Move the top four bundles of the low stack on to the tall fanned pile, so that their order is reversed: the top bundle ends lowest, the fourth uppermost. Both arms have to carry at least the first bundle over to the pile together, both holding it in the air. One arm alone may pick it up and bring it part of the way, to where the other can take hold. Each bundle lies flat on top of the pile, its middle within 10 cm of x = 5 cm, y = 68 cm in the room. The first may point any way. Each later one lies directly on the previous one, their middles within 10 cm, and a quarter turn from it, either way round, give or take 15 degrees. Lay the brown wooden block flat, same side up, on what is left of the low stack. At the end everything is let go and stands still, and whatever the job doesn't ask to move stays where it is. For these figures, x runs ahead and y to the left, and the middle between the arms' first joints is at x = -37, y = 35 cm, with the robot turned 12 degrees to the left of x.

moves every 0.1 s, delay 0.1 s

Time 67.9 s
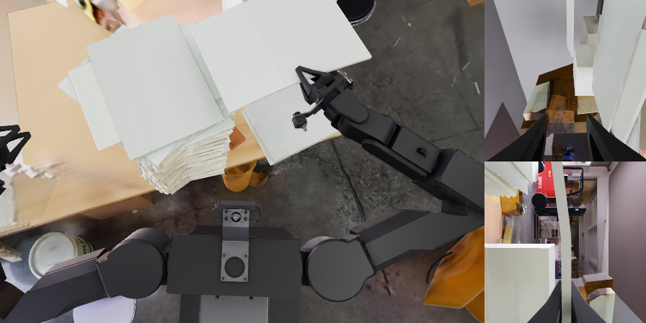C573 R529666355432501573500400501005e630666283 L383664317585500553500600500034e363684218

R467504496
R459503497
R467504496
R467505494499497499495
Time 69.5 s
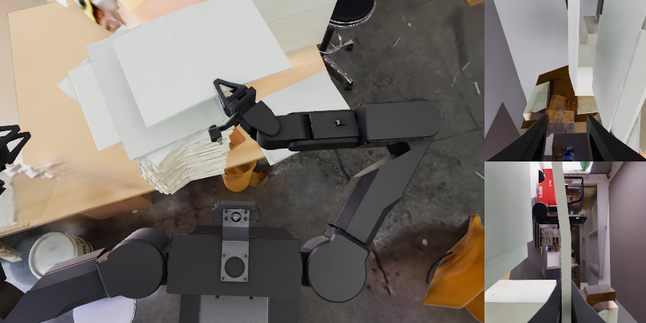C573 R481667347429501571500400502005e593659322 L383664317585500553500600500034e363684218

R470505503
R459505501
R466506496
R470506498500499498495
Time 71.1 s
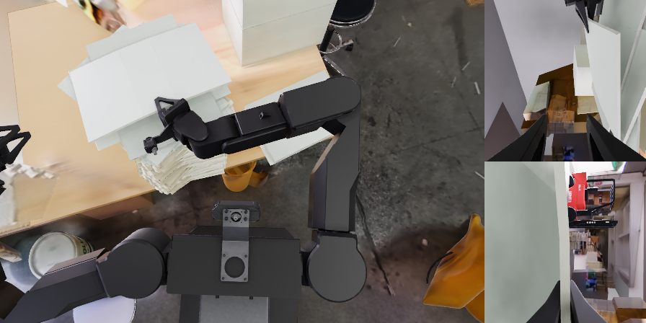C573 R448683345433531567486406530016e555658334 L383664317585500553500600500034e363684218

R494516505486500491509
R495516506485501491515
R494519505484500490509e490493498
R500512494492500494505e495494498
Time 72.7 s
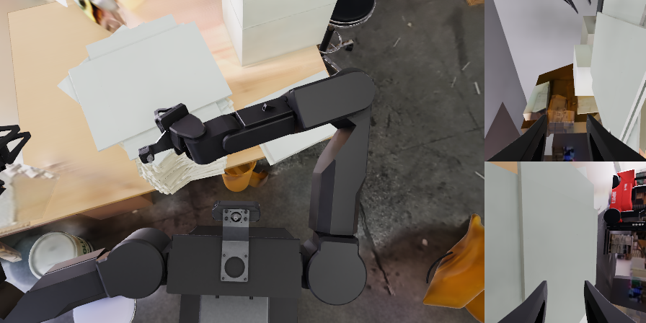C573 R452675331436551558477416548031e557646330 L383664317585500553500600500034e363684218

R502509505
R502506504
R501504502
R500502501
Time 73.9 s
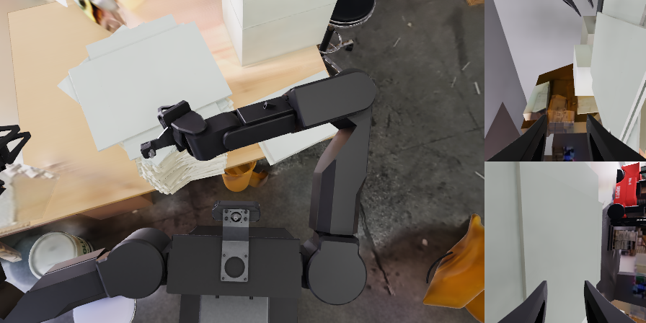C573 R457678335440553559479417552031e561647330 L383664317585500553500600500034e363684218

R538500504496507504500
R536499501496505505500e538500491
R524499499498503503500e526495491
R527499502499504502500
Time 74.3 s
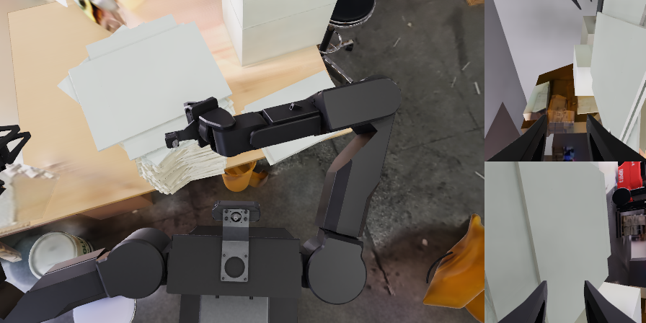C573 R471679338443554562489420560031e575650328 L383664317585500553500600500034e363684218

R529497501498505503500
R538498504497507504500
R526497503498504503500
R524500500498503503500e525499488
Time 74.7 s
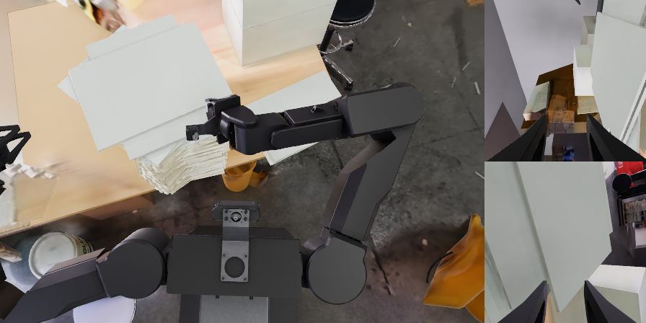C573 R483679340446555564497423563031e586651323 L383664317585500553500600500034e363684218

R528500502497505504500e529500485
R540502506497508503500
R526499504499505502500
R522502502498504503500
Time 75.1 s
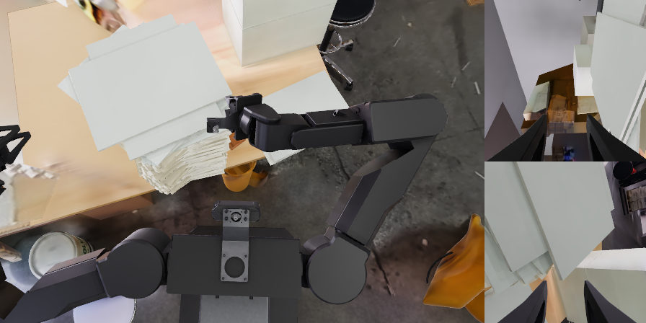C573 R495680343449555566507426567031e599655317 L383664317585500553500600500034e363684218

R526507504496506504500
R537510509495509505500
R524505505497506504500
R519508505497506504500
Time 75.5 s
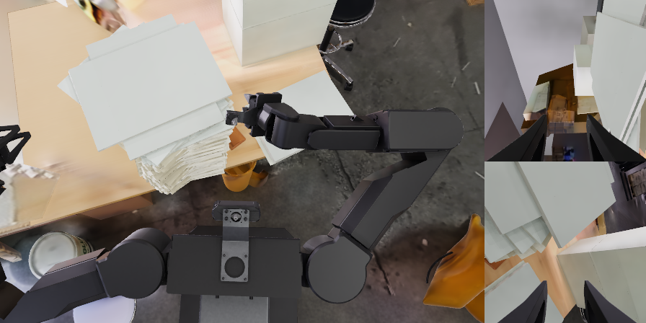C573 R506684346454557568517431570031e607659312 L383664317585500553500600500034e363684218

R520513507496507505500
R528519511494510505500
R520511507497506503500
R513514507498505503500
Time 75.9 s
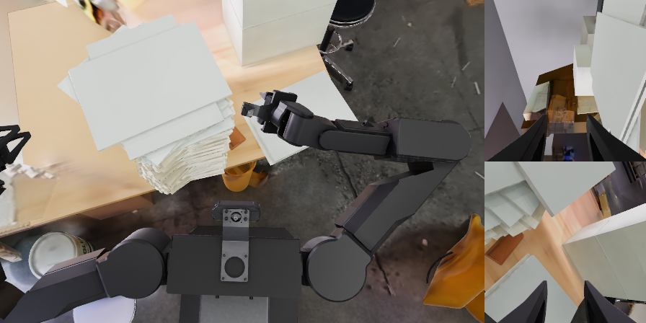C573 R514689349457559568529437572031e612664308 L383664317585500553500600500034e363684218

R513521511496508504500
R519532514493510504500
R512519509497506503500
R508517511498507503500
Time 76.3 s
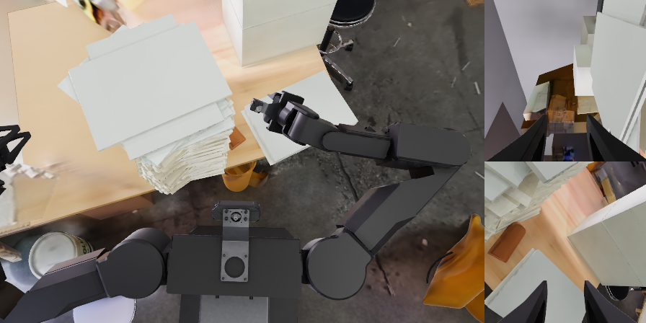C573 R520699353460560569540444572031e615671307 L383664317585500553500600500034e363684218

R506522515497508504500
R506536516493509504500
R504524511496506502500
R500521511497505502500
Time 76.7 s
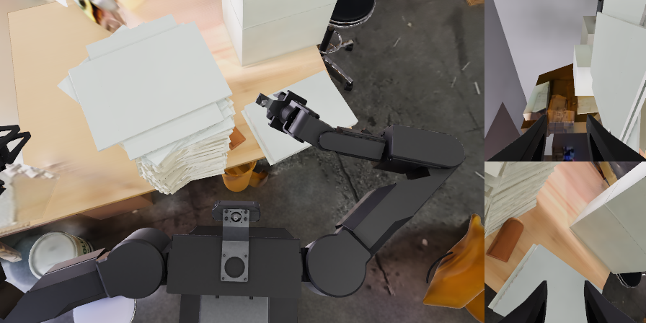C573 R523709358465564568550451571031e615677308 L383664317585500553500600500034e363684218

R498524514498506504500
R497535516495507504500
R493527508496504502500
R491521510498504503500
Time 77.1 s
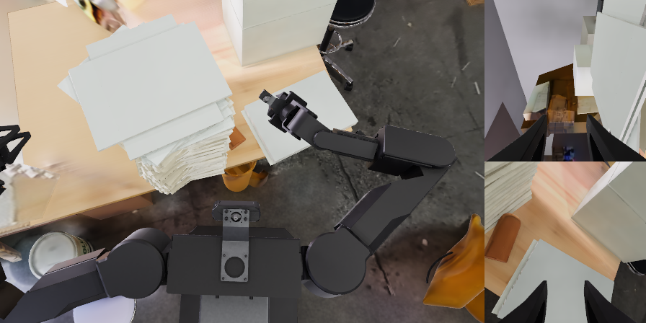C573 R524720363469566569559457568031e614683310 L383664317585500553500600500034e363684218

R492524513498505504500
R493535514495506504500
R493525509496504502500
R493521511497504502500
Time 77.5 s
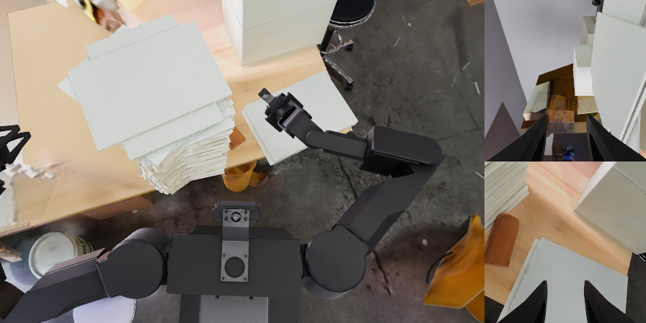C573 R524730368471568568567464565031e611690312 L383664317585500553500600500034e363684218

R491524514497506504500
R491534515496507504500
R492525508497504502500
R493522510497504503500
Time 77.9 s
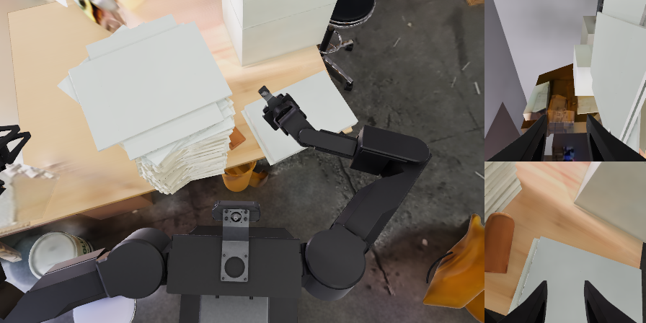C573 R524741373475569567574470559031e606697315 L383664317585500553500600500034e363684218

R492524514497506504500
R492534516495507504500
R490523509496504503500
R493519512497505504500
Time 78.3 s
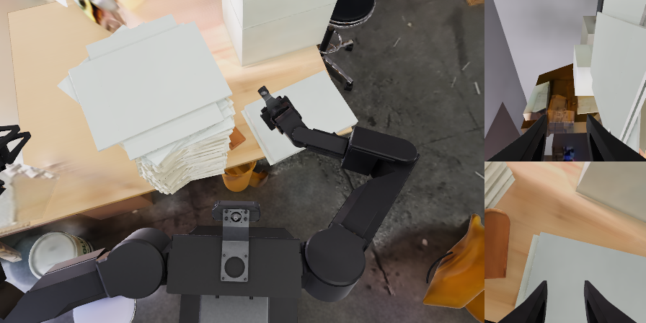C573 R524753377477572565580476555031e602704316 L383664317585500553500600500034e363684218

R491521516498506505500
R490531518496508505500
R490524510496505503500
R488519511498504503500
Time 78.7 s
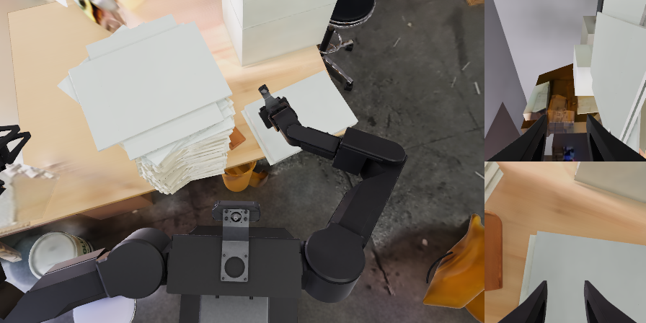C573 R523764382480575563586482549031e597710318 L383664317585500553500600500034e363684218

R486520515499504503500
R482529516498505504500
R485523508498503503500
R484521508
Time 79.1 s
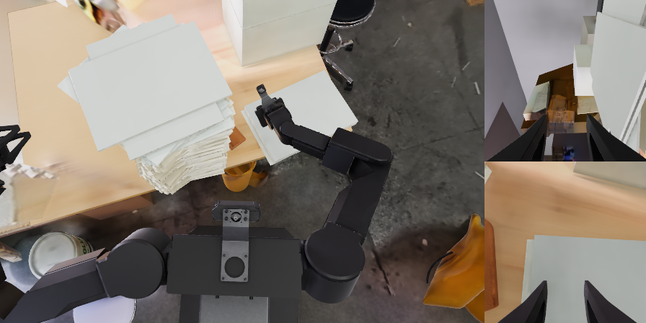C573 R521774386481576562589486544031e592715319 L383664317585500553500600500034e363684218

R480521512500501502500
R474526512
R478521506
R483515506
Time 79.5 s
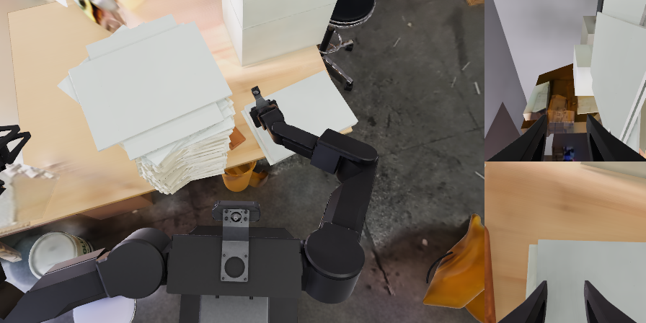C573 R515783389480576562589487544031e585720321 L383664317585500553500600500034e363684218

R485511508
R481512505
R480511501
R484508502
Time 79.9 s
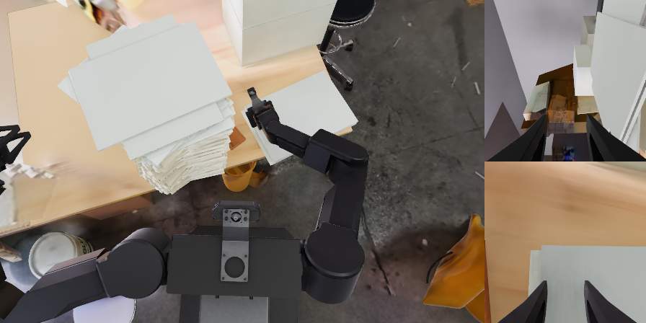C573 R512788392481575563589487543031e580723322 L383664317585500553500600500034e363684218

R487506503
R486504502
R485504500
R484504500
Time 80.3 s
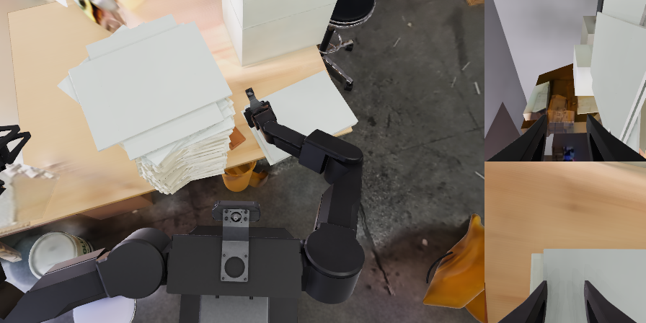C573 R512790393481575563590487542031e577724322 L383664317585500553500600500034e363684218

R485505500
R487502500
R488500499
R489498499
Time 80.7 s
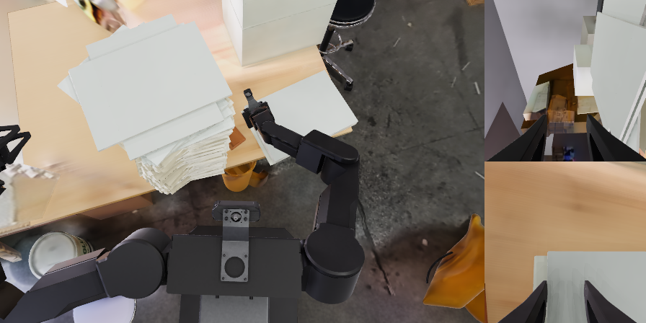C573 R511792394482575563590487542031e575725322 L383664317585500553500600500034e363684218

R488498498
R488497498
R488497498
R490498499
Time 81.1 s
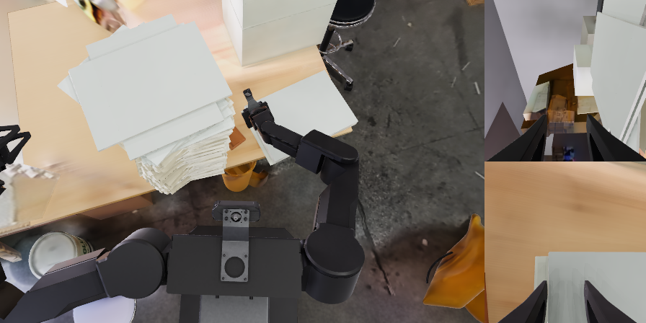C573 R509792393480575563589487543031e575725322 L383664317585500553500600500034e363684218

R495498500
hold
hold
hold
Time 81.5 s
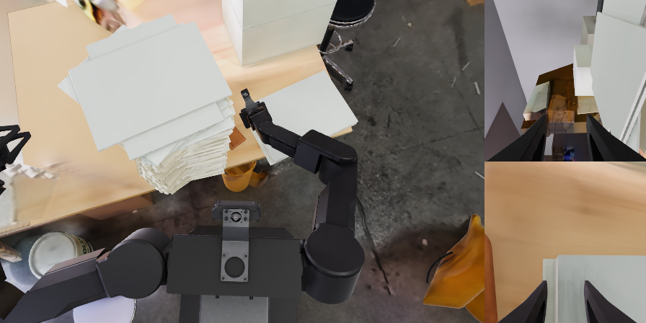C573 R508792394480575563589487543031e573726322 L383664317585500553500600500034e363684218

R497506499
R495513498499500501500
R496516497
R499514497
R502509500
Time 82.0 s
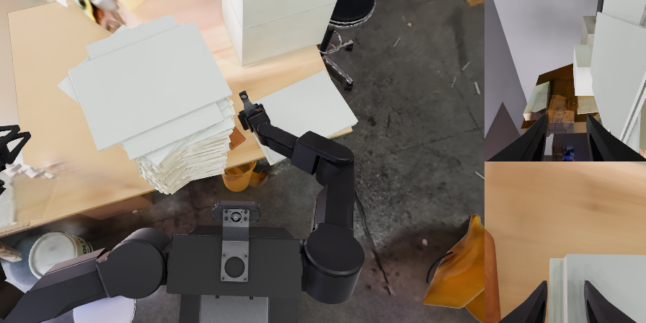C573 R506796393479576562589489544031e572727322 L383664317585500553500600500034e363684218

R502507501
R501508501
R502510500
R510508502
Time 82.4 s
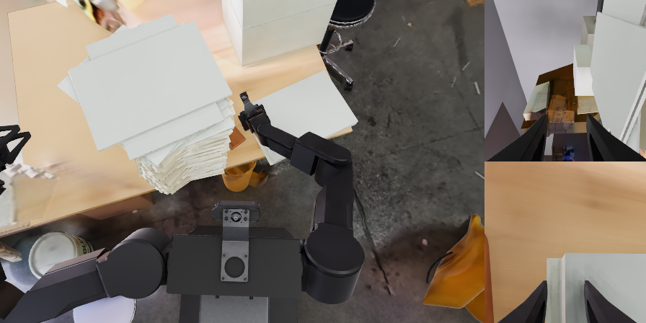C573 R506797394478574563589489544031e571728322 L383664317585500553500600500034e363684218

R517508503
R529508498
R539508494
R548508491499502498500
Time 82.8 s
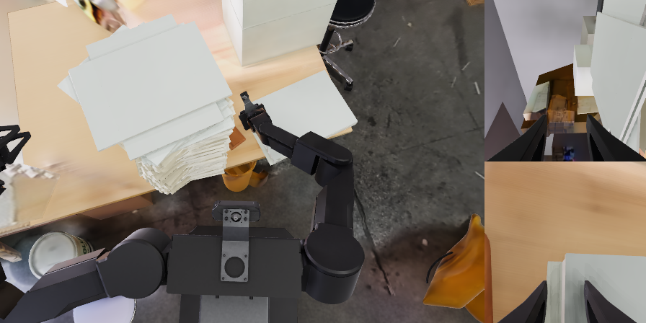C573 R509797393476574563588490546031e575728321 L383664317585500553500600500034e363684218

R549508489499502498500
R547508488499502498500
R547508488498502498500
R548508489498503497500
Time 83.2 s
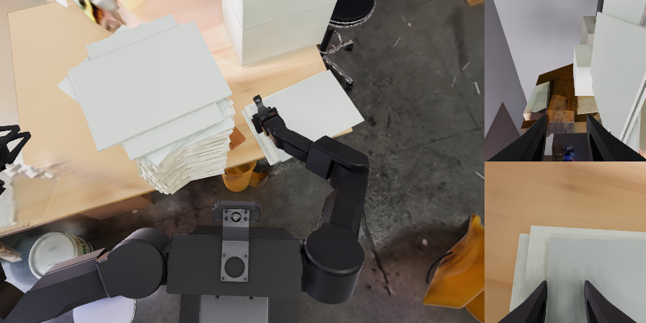C573 R522797389475574563588490547032e586727316 L383664317585500553500600500034e363684218

R549508489498503497500
R549508488499503498500
R549507488499503498500
R538491488498503498500
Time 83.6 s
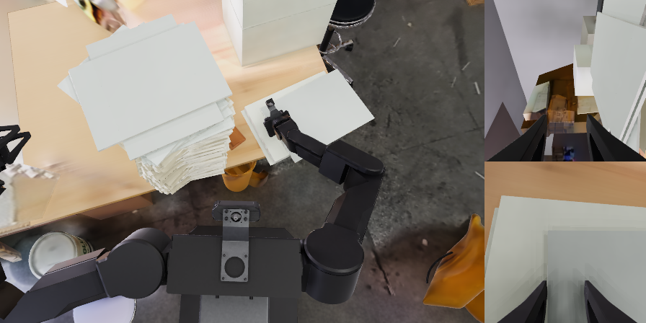C573 R532797386475573563588490546032e595725312 L383664317585500553500600500034e363684218

R526474490498503497500
R518459492502501498500
R511449494505498498500
R521457493510495494500
